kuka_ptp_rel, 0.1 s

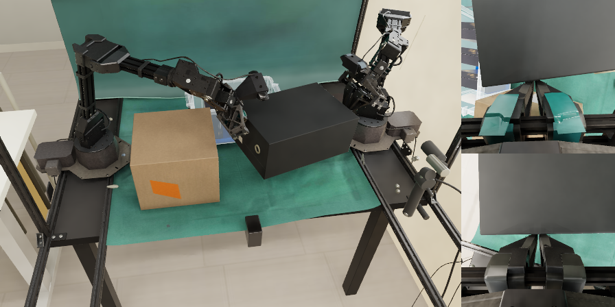R joints 61 -54 50 -24 70 47, -111 -311 226, -17 52 -84, 95 30 -1, 0. L joints -30 13 -9 34 77 -42, -139 12 241, 38 -42 -82, -92 -18 -34, 0. Camera -985 157 909, 73 -10 -68, -14 -99 0

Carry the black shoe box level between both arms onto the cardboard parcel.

R: PTP_REL {A1 -3.17, A2 1.29, A3 -3.79, A4 1.70, A5 0.76, A6 -3.98}
L: PTP_REL {A1 -0.72, A2 -1.91, A3 -0.33, A4 0.52, A5 1.06, A6 0.20}
